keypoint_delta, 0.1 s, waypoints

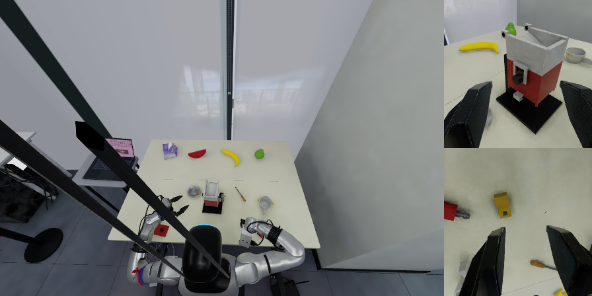R 101 934 281, -7 97 24, -94 -15 30, 37. L -216 815 369, 78 11 62, 62 -1 -78, 60. Camera 1005, -2 74 67, 100 3 0

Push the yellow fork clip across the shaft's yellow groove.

R496509477532489522519501515 L501499501502502496497502503
